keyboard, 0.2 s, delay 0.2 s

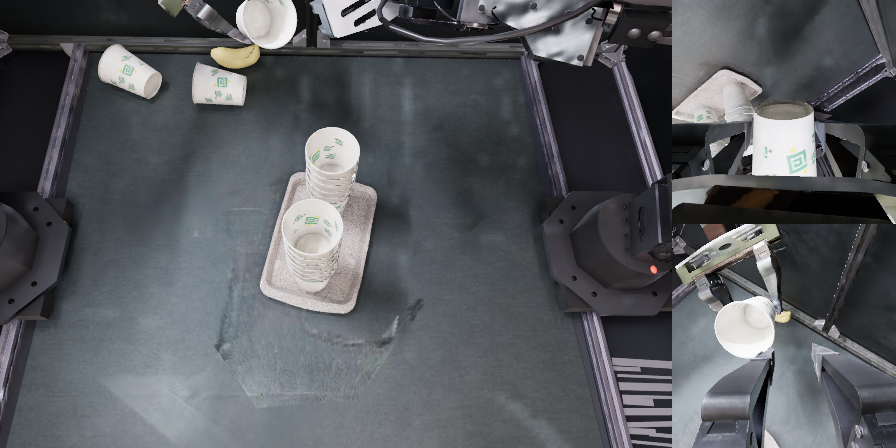R 12 392 471, -55 52 66, 77 0 64, 28. L -86 492 521, 68 67 -28, 63 -35 69, 56. Camera 711, 4 92 40, 100 -5 0

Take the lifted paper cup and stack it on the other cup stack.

L> d5 r4 k1 q1 x10
